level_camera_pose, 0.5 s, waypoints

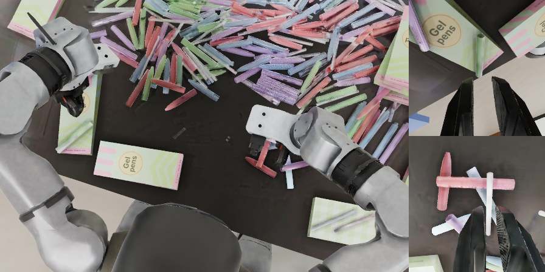R 139 903 135, -18 98 5, 32 2 95, 9. L -221 851 186, -9 93 -36, 66 -22 -72, 16. Camera 951, 0 99 16, 100 0 0
R535726284482598505532502595009 L445713297491593464566478428016

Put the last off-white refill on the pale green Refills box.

R534731284481598504528502596016 L445713296491593464566478428016
